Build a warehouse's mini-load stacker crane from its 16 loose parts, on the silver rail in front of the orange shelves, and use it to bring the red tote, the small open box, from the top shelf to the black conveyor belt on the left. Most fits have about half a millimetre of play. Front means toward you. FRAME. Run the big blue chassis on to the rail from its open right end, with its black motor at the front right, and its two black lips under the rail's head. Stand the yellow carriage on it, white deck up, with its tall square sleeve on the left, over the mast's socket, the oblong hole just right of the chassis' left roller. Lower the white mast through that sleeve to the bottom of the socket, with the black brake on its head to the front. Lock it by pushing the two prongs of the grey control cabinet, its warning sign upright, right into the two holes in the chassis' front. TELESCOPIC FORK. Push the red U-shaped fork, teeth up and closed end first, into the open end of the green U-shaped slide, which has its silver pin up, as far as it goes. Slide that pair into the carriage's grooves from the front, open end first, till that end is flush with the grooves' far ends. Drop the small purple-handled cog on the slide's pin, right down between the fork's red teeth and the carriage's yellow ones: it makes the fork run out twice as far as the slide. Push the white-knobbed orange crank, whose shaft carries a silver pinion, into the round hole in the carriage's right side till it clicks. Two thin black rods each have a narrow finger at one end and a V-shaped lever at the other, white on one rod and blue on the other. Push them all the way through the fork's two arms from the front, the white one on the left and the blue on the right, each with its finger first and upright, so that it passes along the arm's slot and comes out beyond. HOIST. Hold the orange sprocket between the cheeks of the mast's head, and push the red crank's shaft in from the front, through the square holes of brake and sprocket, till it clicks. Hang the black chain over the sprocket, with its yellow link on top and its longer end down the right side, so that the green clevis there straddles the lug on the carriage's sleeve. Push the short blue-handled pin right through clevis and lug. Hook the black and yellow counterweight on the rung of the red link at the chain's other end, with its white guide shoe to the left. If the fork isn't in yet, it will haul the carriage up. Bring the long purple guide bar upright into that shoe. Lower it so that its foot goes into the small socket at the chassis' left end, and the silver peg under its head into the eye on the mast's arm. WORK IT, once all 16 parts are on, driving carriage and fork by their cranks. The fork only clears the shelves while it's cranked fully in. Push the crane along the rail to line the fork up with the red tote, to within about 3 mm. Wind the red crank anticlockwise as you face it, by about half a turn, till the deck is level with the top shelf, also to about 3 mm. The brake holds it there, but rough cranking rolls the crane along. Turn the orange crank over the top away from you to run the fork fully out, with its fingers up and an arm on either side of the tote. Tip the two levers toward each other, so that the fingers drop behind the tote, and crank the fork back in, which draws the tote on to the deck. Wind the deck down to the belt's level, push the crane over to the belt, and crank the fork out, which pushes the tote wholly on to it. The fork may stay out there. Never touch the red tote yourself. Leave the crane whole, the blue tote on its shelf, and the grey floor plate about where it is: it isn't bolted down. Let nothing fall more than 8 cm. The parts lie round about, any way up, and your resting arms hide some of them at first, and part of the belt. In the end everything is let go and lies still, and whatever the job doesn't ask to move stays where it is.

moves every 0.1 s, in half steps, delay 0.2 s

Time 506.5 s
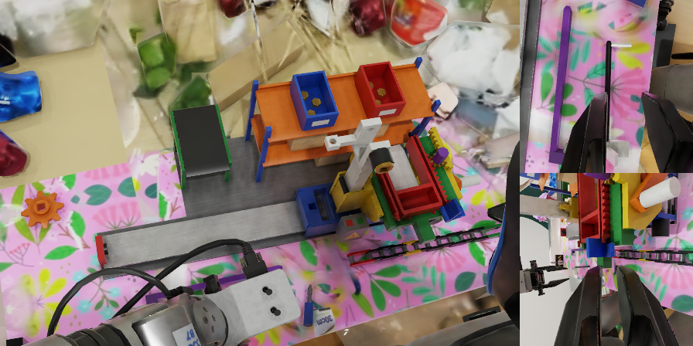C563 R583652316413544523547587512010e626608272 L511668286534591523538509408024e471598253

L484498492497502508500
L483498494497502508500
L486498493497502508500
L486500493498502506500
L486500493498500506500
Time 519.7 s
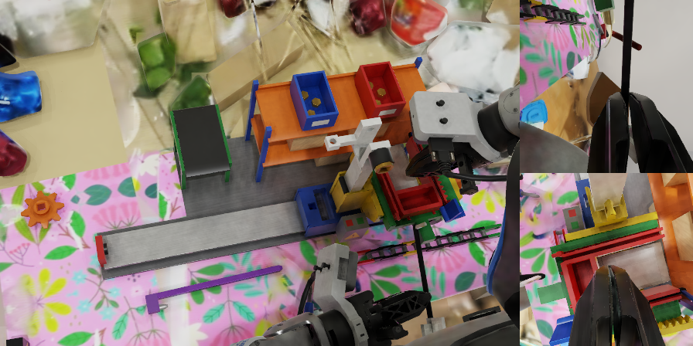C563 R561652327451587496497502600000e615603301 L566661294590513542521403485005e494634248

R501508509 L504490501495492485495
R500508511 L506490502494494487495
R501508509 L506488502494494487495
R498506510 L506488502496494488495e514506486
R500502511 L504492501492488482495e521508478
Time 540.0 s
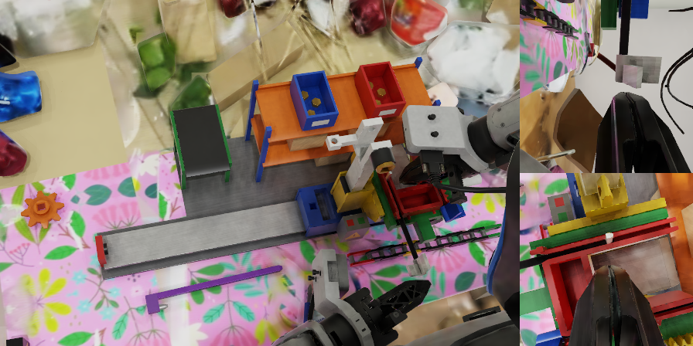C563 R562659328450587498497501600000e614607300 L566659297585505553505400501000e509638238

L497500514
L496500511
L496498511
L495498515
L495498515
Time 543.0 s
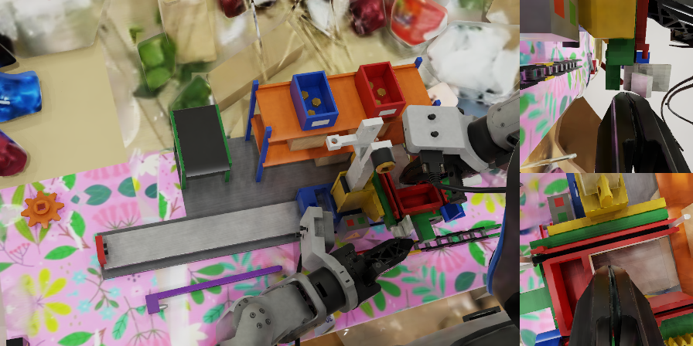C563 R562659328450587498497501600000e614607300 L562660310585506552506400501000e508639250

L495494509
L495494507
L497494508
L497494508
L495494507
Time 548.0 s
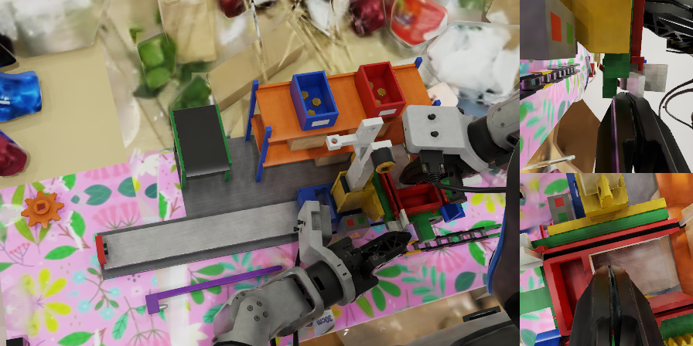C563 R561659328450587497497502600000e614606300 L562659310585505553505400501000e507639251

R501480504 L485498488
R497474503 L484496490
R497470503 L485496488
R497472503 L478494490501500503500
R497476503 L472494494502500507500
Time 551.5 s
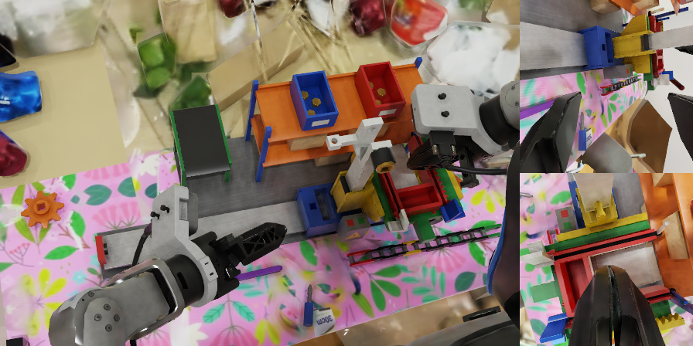C563 R561651329451587498497501600000e615603301 L518656307570543557553415500064e486627243

L453500506500494517500
L462500505499494515500
L462502505499492515500
L457500506499492515500
L453498506500492517500
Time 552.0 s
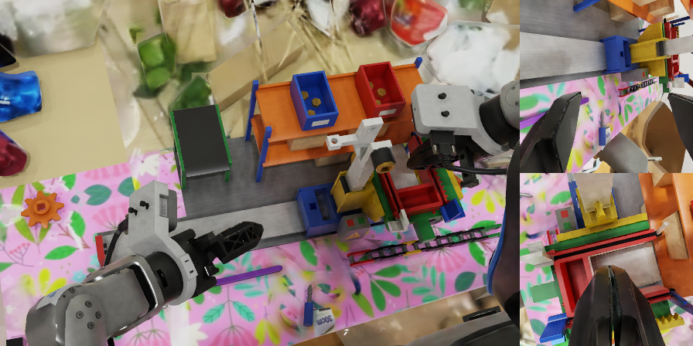C563 R561651329450587498497501600000e615603301 L511656308564550558561421502064e484625243

L451500506498492516500e495496502
L450500508499490519500e497496503
L450502508498490518500
L451502506498490518500
L449502505498490518500
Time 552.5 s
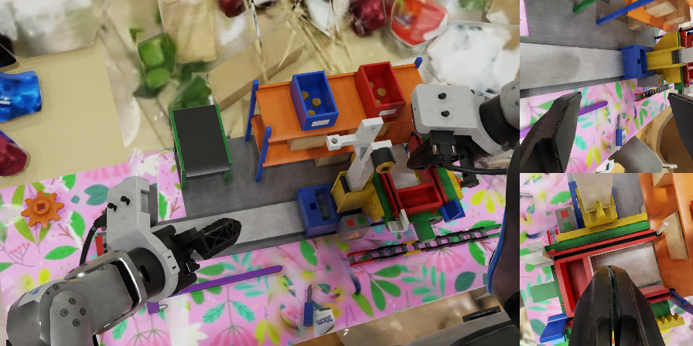C563 R561651329450587498497501600000e615603301 L504656308557557559568427505064e483624243

L449502507499490519500
L448500509499490519500
L448500509499490519500
L450500508498490516500
L450500508498488518500
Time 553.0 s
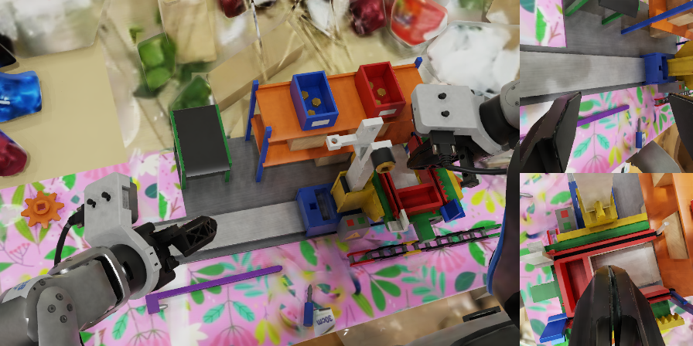C563 R561651329450587498497501600000e615603301 L497657309548564560576435509064e481622243

L450500508498488518500
L449500507498486518500
L446500508498486518500
L444498507499486521500
L452496508500490517500
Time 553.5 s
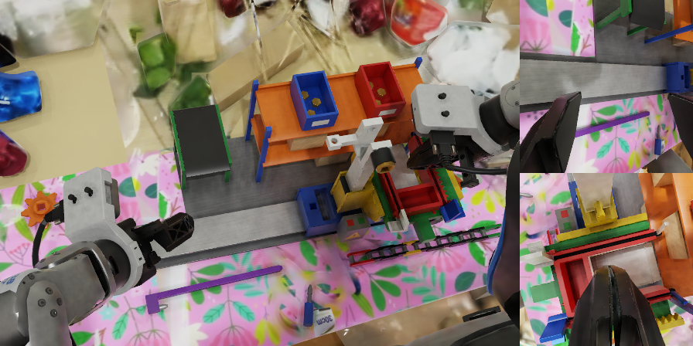C563 R561651329450587498497501600000e615603301 L490659310538570560581443515064e480621244

L454498509498488516500
L450500508498486516500
L449502507498486518500
L447502506497486520500
L446502508497486520500
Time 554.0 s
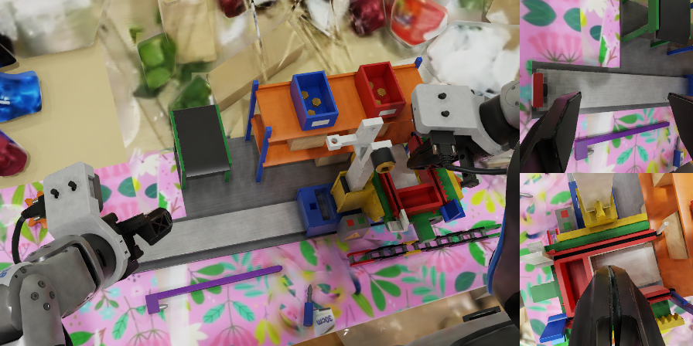C563 R561651329450587498497501600000e615603301 L484659311527575561585452521064e479620245

L447502506495484519500
L446504508495484519500
L446504508495484519500
L447504506495484519500
L454504504494484517500
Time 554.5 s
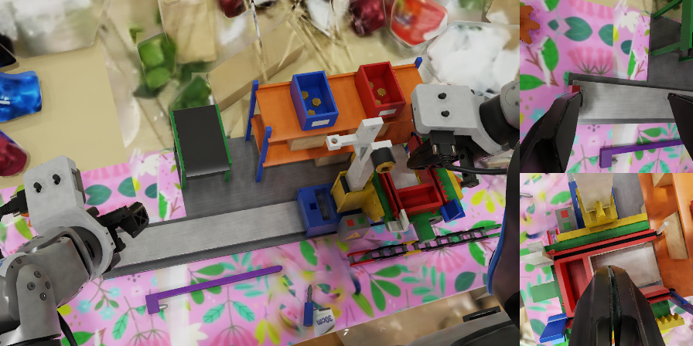C563 R561651329450587498497501600000e615603301 L476661312514579560588463529064e479620247

L453504506494484517500
L453506506494482517500
L449506507494482517500
L451506506494482517500
L456504505495484515500
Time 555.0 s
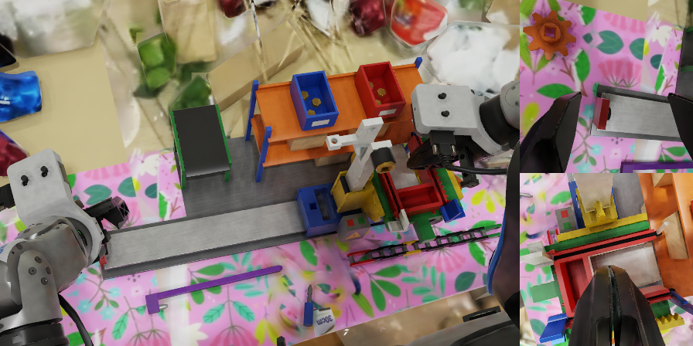C563 R561651329450587498497501600000e615603301 L469663314501583556588473539064e479620250

L460504505495484513500
L460504505495484513500
L460504505495484513500
L461502503495486513500
L463502503495486513500
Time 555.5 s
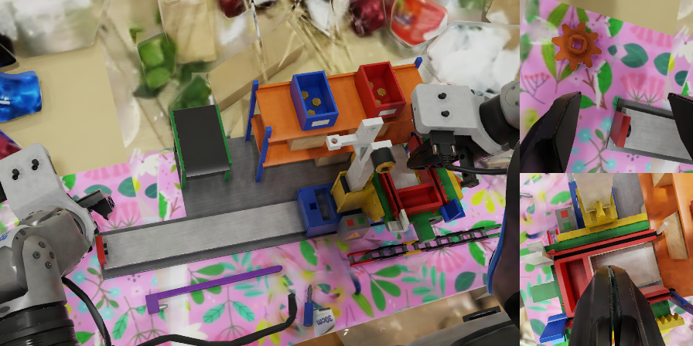C563 R561651329450587498497501600000e615603301 L464665315490585552586481547064e480621254

L465502502496488511500
L470500502496488511500
L472498501498490510500
L476498502499490508500
L475498504499490508500
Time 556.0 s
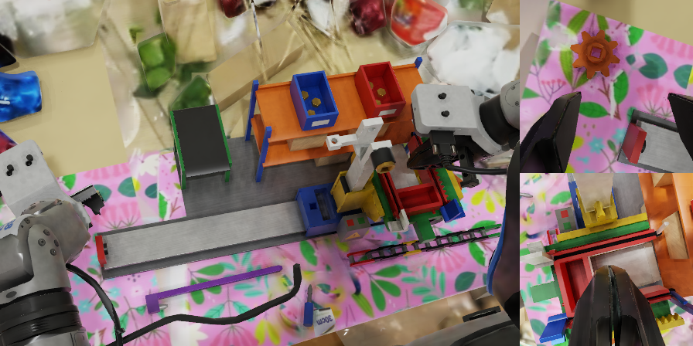C563 R561651329450587498497501600000e615603301 L461667316482586548584488553064e481621257

L477500504497490508500
L475500504497490509500
L476500502497490509500
L476500502497490509500
L475500504497490508500
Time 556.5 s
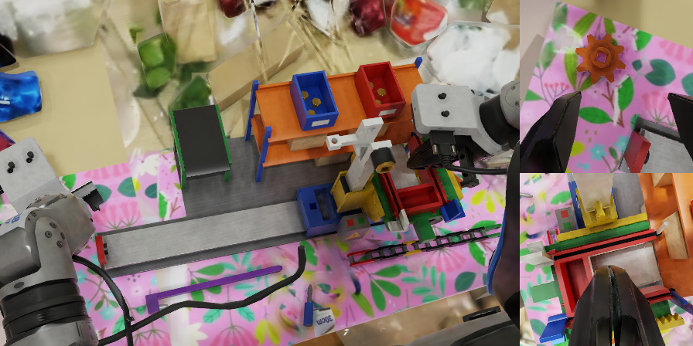C563 R561651329450587498497501600000e615603301 L460668317478586545582491557064e481622259

L475500504497490509500
L475502504497490509500
L478502503497490509500
L476500502497488509500
L478496501499492508500
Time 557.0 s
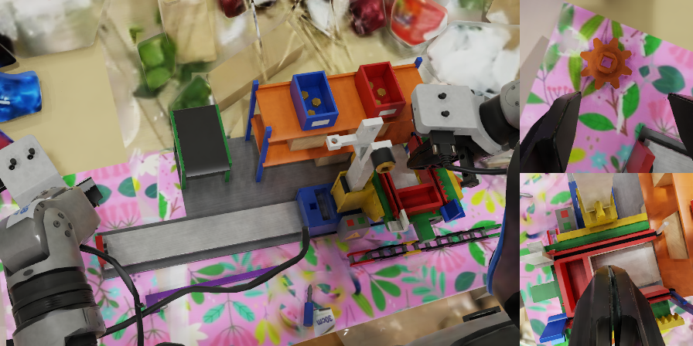C563 R561651329450587498497501600000e615603301 L458670318473587542579495561064e482622261

L480494501500494506500
L483492500501496504500
L483492500501496504500
L485492501
L485490501
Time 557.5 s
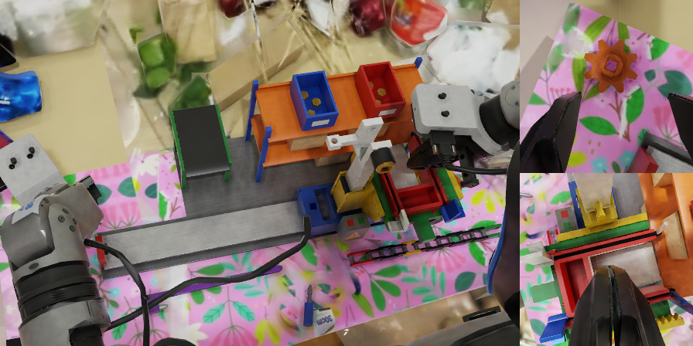C563 R561651329450587498497501600000e615603301 L457671318471587540578497563064e483622262

L485490501
L485490501
L485490501
L485490501
L485490501
L487492502
L489494500
L494496500
L496498499
L496498501
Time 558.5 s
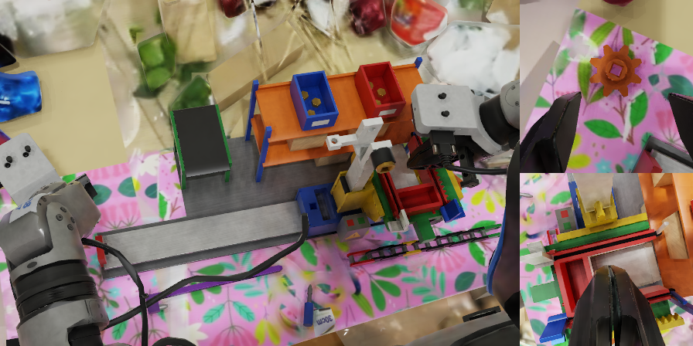C563 R561651329450587498497501600000e615603301 L456670318469586540577498563064e483622263

L496498501
L496498499
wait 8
L492512504499500502500
L486522510501500504500
L485520505
L492520505
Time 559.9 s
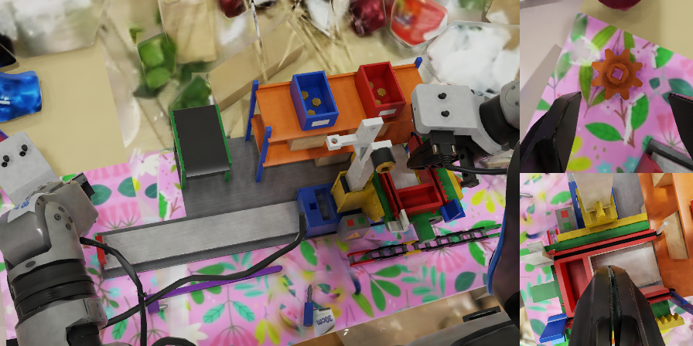C563 R561651329450587498497501600000e615603301 L454671319468586541577498564064e483622263

L495520509
L495518507
L496518505
L496518505
L496518505
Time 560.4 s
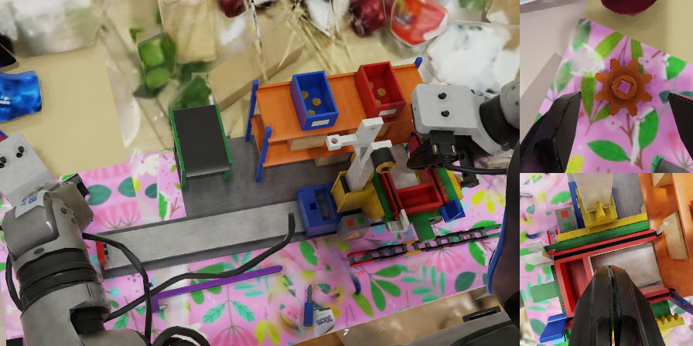C563 R561651329450587498497501600000e615603301 L452674320467585540577499564064e483621266

L497516503
L499514504
L498512506
L498512506
L499510504
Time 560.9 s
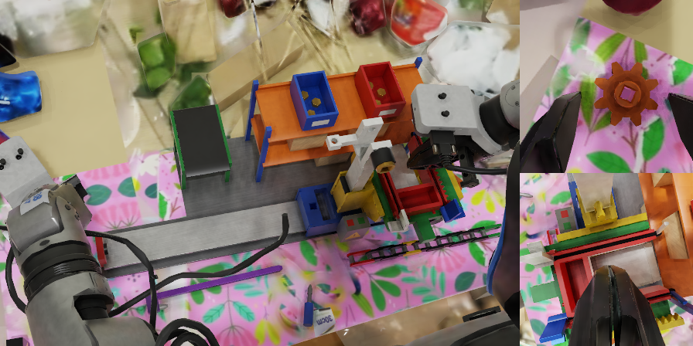C563 R561651329450587498497501600000e615603301 L452677321467585541577499564064e484620268

L500506500
L502504501
L504502501
hold
hold
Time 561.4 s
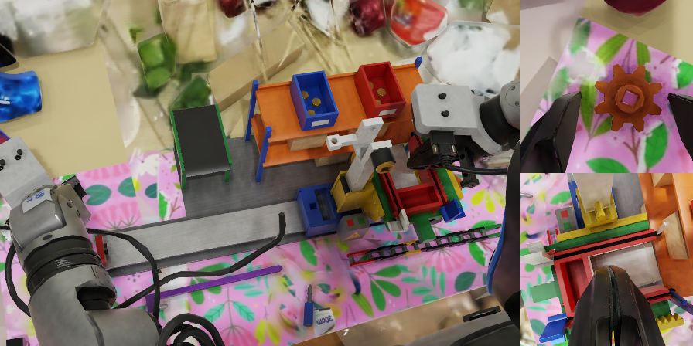C563 R561651329450587498497501600000e615603301 L451678321467585540576499564064e484620270

hold
L502504501
hold
hold
hold
hold
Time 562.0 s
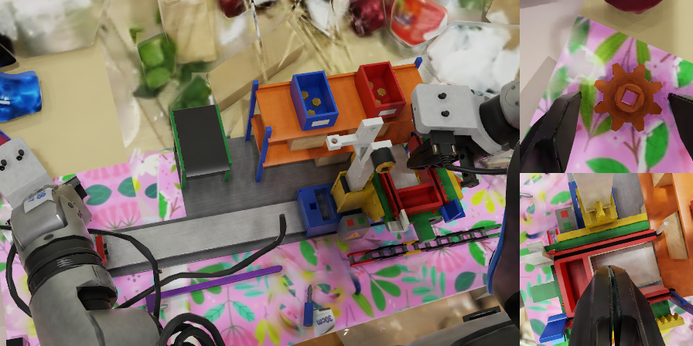C563 R561651329450587498497501600000e615603301 L451678321467586540577499564064e485620270

hold
hold
L502498501500500500460
L502498501500500500460
L502498501500500500473
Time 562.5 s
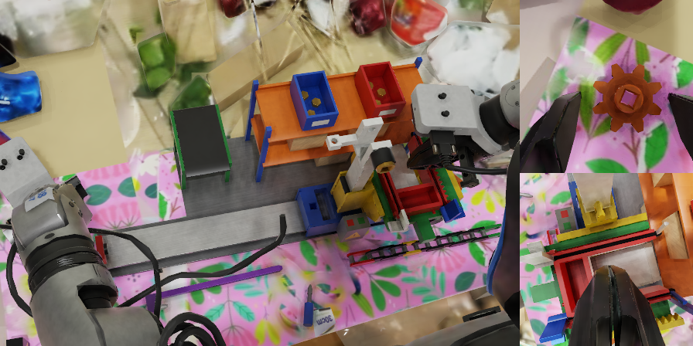C563 R561651329450587498497501600000e615603301 L451678321467586540577500564050e485620270

L501502498498500499481
L503502499500500500481
L501502498500500500481
hold
hold
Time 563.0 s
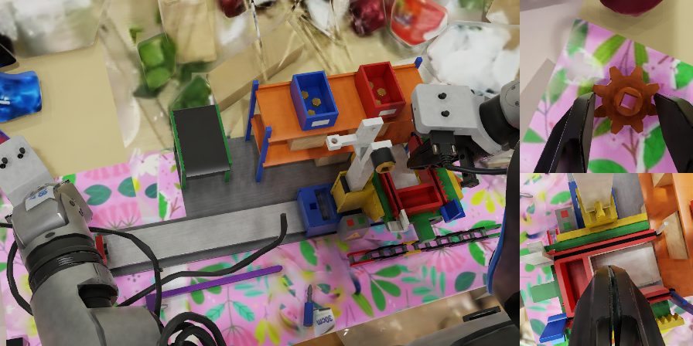C563 R561651329450587498497501600000e615603301 L451678322467585540577500564043e485620270

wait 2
L501492498
L501482498
L501470498
L502466501
L502464501
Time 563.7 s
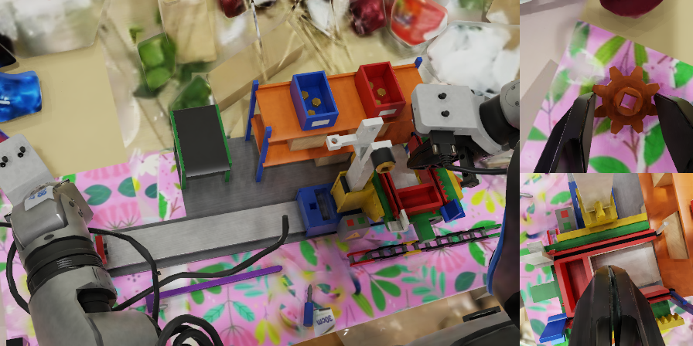C563 R561651329450587498497501600000e615603301 L451676321466585540577501563042e484620269

L502464501
L502474501
L509480510507504498490
L514482516515508501490
L517478523520510503490
